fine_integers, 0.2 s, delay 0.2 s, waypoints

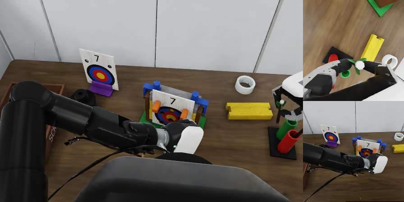R 450 -313 205, 16 16 -97, 88 43 22, 7, tips -5 130 177, -4 155 174, -14 122 115, -33 124 111, -52 128 109. L 433 -26 100, 73 17 -66, -12 -92 -37, 26, tips 9 120 180, 8 165 176, 17 123 114, 36 124 110, 55 128 108. Camera -3 21 815, 61 2 -79, 4 -100 0
45026,-31291,20459,16189,26088,3489,729,-497,13002,17715,-413,15498,17408,-1412,12210,11459,-3330,12413,11123,-5214,12765,10898,43306,-2642,9961,-25914,3816,-10995,2595,930,12033,17953,750,16466,17584,1713,12345,11420,3555,12387,11010,5493,12768,10777

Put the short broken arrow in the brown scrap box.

46751,-36068,22262,18700,25700,4919,0,-498,12994,17719,-412,15484,17401,-1410,12211,11453,-3329,12413,11120,-5214,12765,10898,43156,-3025,9297,-24486,5063,-12398,3153,925,12181,17893,745,16357,17547,1712,12345,11419,3555,12388,11010,5493,12768,10777
